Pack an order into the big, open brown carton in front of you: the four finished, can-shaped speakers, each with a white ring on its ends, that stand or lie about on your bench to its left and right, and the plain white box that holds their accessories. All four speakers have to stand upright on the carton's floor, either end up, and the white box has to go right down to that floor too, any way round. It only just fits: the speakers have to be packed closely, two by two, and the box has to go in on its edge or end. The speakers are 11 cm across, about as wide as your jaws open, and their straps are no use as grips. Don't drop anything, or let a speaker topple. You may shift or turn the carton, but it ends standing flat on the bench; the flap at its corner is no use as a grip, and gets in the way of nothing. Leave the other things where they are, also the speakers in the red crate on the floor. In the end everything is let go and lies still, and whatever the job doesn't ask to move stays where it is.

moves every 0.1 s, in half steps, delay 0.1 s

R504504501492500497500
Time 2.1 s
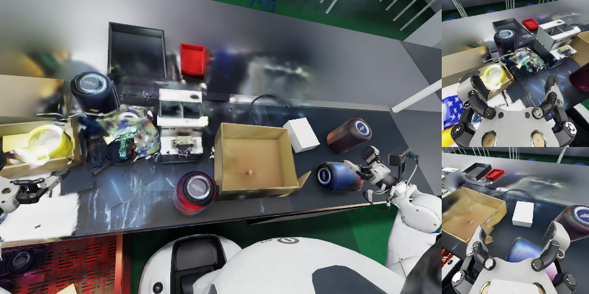C559 R654628326452527583587501550121e656639206 L433623297524529592597500475120e471645197

R508508503487500494500
R513514506472500488500
R521524509458502484500
R520528513451500478500
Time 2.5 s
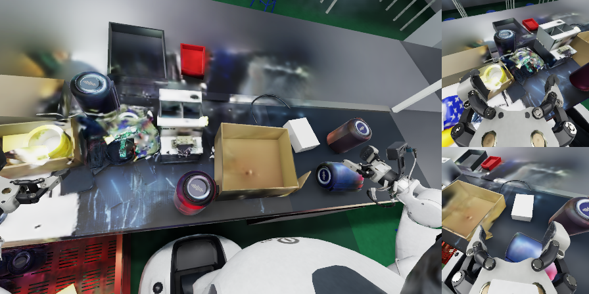C559 R656630327455542578587504548121e663633209 L433623297524529592597500475120e471645197

R518536517445498476500
R504544529446498470500e589380578
R493550535448498466500e577362594
R471564544455498465500
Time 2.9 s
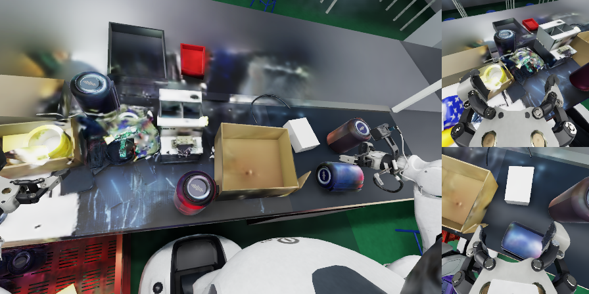C559 R658638332466576556589506545121e680612223 L433623297524529592597500475120e471645197

R460570555463502466500
R460576555468506473500
R470578552471510477500
R484570542474512482500
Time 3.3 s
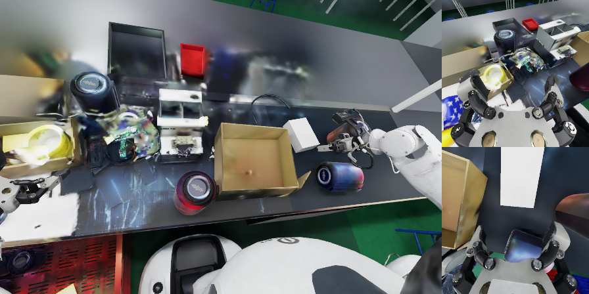C559 R650651344483592536592501540121e685582248 L433623297524529592597500475120e471645197

R489560535477510489500
R496542524485508494500
R498526516492504497500
R499512508
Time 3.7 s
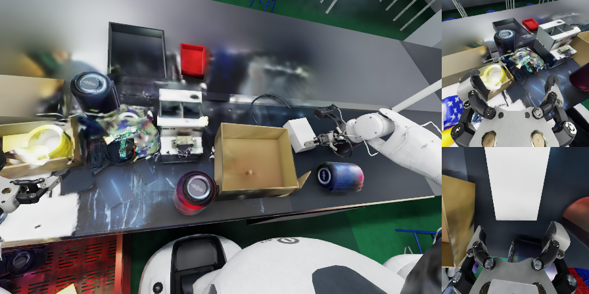C559 R647661350492597524594500534121e675569267 L433623297524529592597500475120e471645197

R499504504
hold
hold
hold
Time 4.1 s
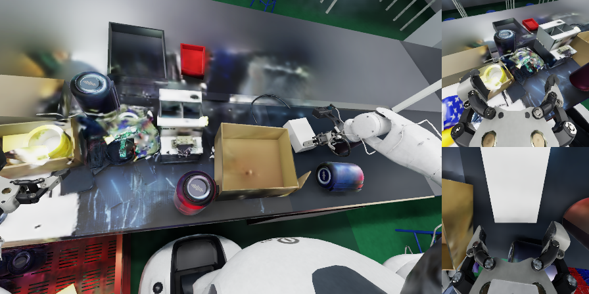C559 R647662351492597523594500533121e674569269 L433623297524529592597500475120e471645197

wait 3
R500510502
R499520504
R499530504
R499534506
R499536508
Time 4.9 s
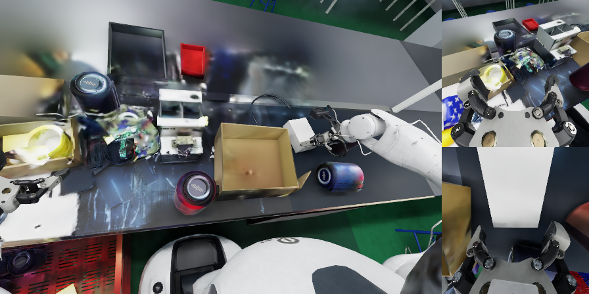C559 R647666352492597524594500533121e673570271 L433623297524529592597500475120e471645197

R497536508
R497532506
R500526502
R500514500
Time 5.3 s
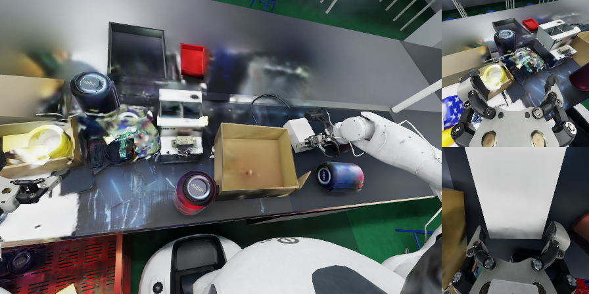C559 R646673354492597524594500533121e670572274 L433623297524529592597500475120e471645197

R500504498
hold
hold
R500500500500502500460
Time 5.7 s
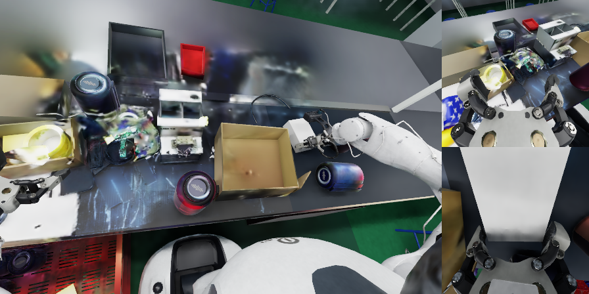C559 R646674354492597523594500533121e670573275 L433623297524529592597500475120e471645197

R500500500500502500460
R500500500500500500460
R500502500500500500460
R500500500500500500460
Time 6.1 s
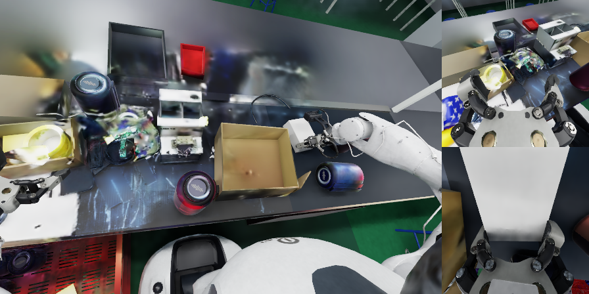C559 R646674354492597523594500533107e670573275 L433623297524529592597500475120e471645197

R500500500500500500460
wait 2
R498488500500502500490
R494476499498504502490
R484448502497510506490
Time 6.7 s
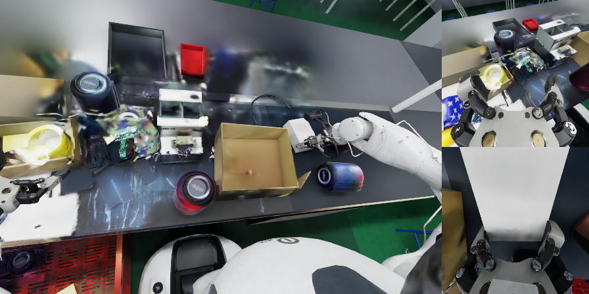C559 R646673353492597523595500532107e670572274 L433623297524529592597500475120e471645197

R475426504497514508490
R463406507496520514490
R457398506496524516490
R443414506495528518490
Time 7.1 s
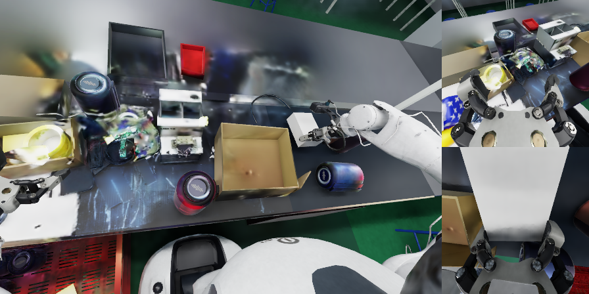C559 R640658353488597519598508520107e671568272 L433623297524529592597500475120e471645197

R431434502495532521490
R424452495491532523490
R422458494488534525490
R422462492486532526490
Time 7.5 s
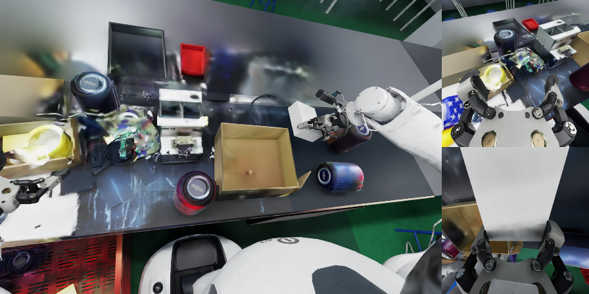C559 R627646352477596517597524494107e670566272 L433623297524529592597500475120e471645197

R423462490486530526490
R425462487486526526490
R424464483484522526490
R428464481482520526490
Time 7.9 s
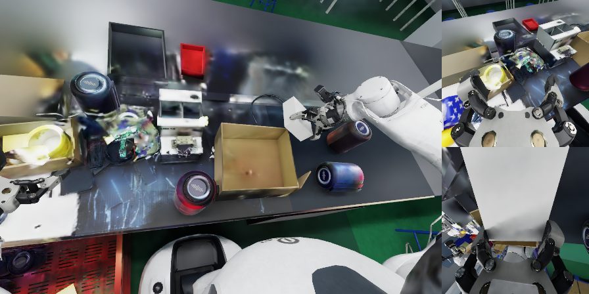C559 R611638350462592513587540470107e670567273 L433623297524529592597500475120e471645197

R430464480482518528490
R430462480482516528490
R435462478480514527490
R437462476478510527490e491488507
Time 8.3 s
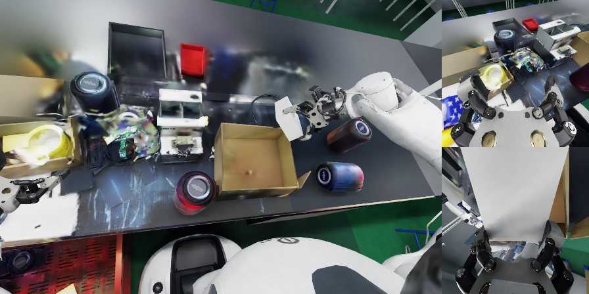C559 R596631346446584507572550452107e669568275 L433623297524529592597500475120e471645197

R437462474478508527490e489482506
R442466479478508523490
R443472477476508525490
R441480477472510524490
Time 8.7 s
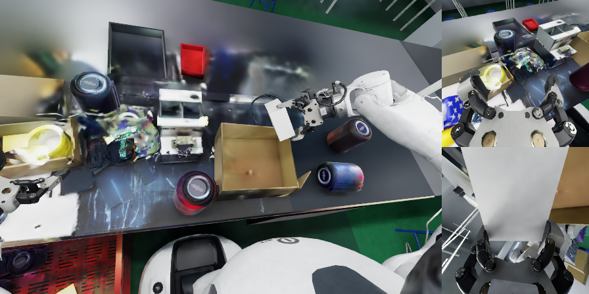C559 R583623340431572498558554439107e667567276 L433623297524529592597500475120e471645197

R443484477470510524490e484492516
R442486481468510524490e479488517
R447490486469512520490
R449492488465516521490
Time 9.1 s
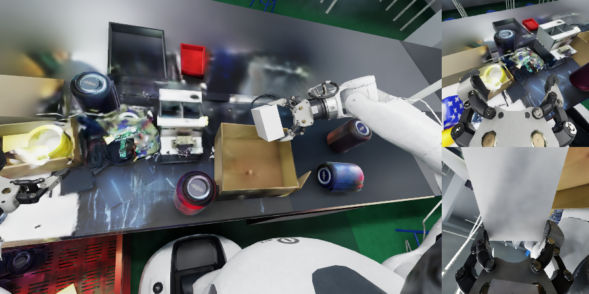C559 R572620336420559490545549425106e665567279 L433623297524529592597500475120e471645197

R451494487461518520490
R453494489461520520490e484492512
R455492493459524520490e484486510
R462494496461524516490
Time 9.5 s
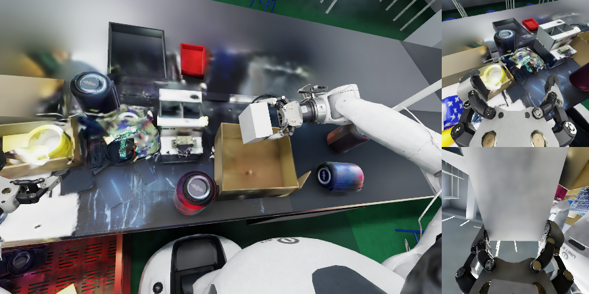C559 R560618335409539489523528407106e662568282 L433623297524529592597500475120e471645197

R466492497465522517490
R472496498472518514490
R478500497478516513490
R486498498484510510490
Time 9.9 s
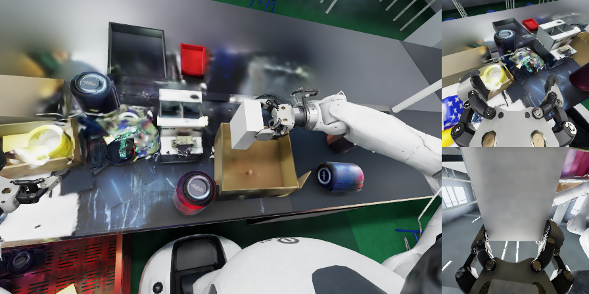C559 R554616335404528496507508401106e661568282 L433623297524529592597500475120e471645197

R492498497489506506490
R496498501495504503490
hold
hold
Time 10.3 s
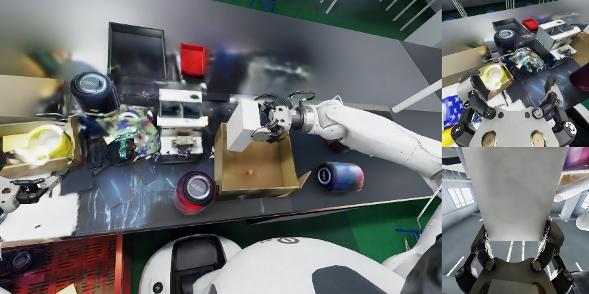C559 R552616335403523499501501400106e661568283 L433623297524529592597500475120e471645197

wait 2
R502510498
R502522498
R502536498
R502540502
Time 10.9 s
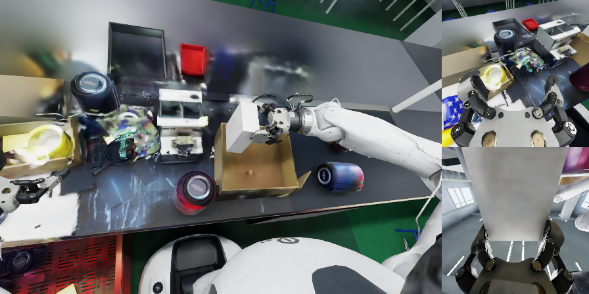C559 R552619334403523500501501400106e661570283 L433623297524529592597500475120e471645197

R500550500
R500556500498500498490
R500566500
R500570500
